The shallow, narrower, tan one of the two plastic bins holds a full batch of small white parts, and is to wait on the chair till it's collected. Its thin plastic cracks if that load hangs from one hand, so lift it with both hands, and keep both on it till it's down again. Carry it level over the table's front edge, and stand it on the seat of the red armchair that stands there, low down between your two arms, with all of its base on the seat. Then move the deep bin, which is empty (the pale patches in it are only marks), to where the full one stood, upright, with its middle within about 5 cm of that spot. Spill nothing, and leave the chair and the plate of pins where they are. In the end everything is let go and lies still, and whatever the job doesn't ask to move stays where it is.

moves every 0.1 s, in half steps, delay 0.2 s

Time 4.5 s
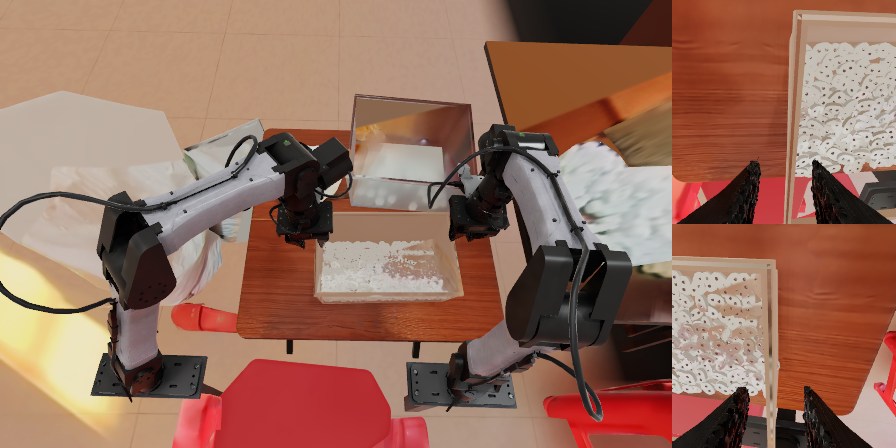C561 R564682341488599492599512502035 L491683337512599492599488502035

R498498490 L497500494
R497498496 L495500495
L493500495
L493500495
L493500497
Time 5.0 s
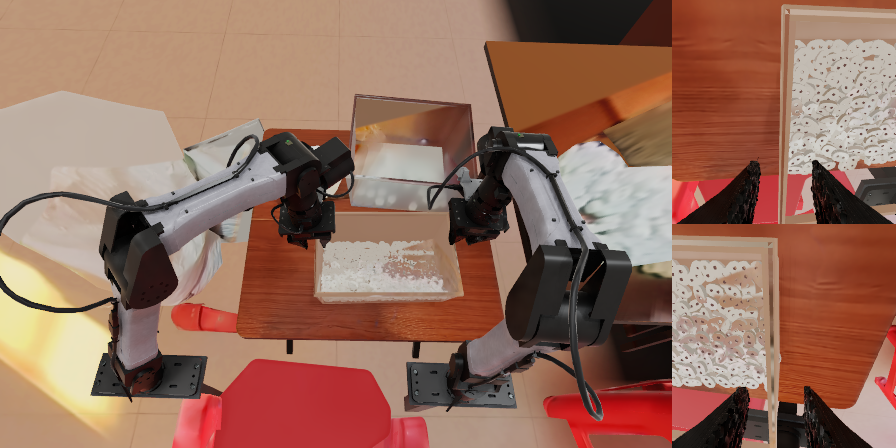C561 R564682339488599489599512502035 L492682336513599491599487502035

hold
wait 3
R498508500 L502508500
R498516498 L502516498
R495532497 L505530495
R496540499 L507542493
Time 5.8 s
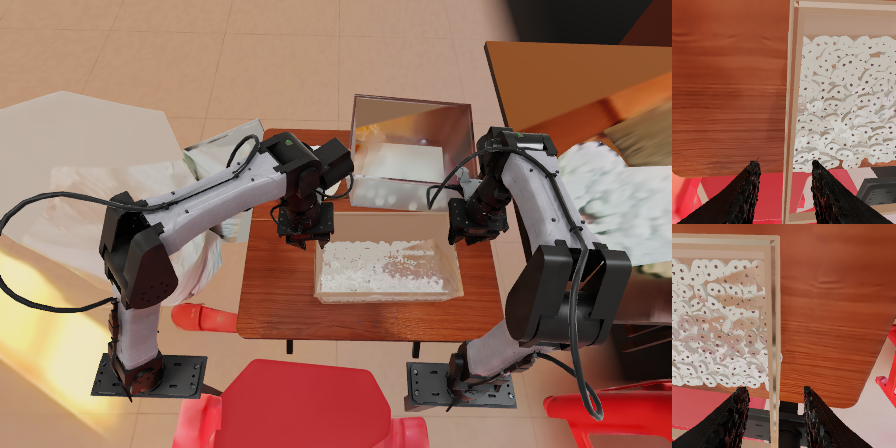C561 R564682338488599489599513502035 L491682336512599490599488502035

R495538507506500499500 L509548492
R496532513510502498500 L514540497
R499520516512502500500 L513528504505498495500
R499518515510502500500 L513522506505498495500
R499516515510500500500 L511522506505500495500
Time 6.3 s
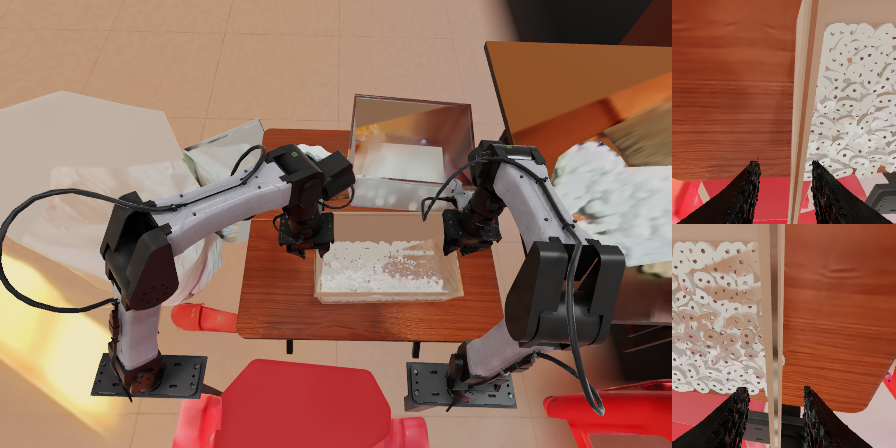C561 R562688336487598485599513501035 L491688333510599488600491502035

R498518513510500498500 L511526504506500497500
R498518511510500498500 L511528502
R498518511510500498500 L510528500
R500514512510500498500 L509526502
R503508514510500500500 L505522505
